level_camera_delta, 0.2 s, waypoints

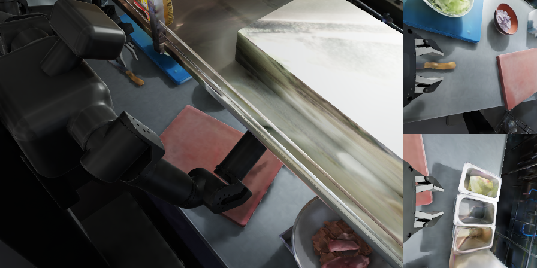R 314 1079 717, 38 86 34, 73 -6 -68, 49. L -294 1067 1107, 32 89 -33, -72 1 -69, 52. Camera 1171, 0 82 57, 100 0 0

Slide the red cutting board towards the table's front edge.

R471518531493484512501 L500500500500500500501
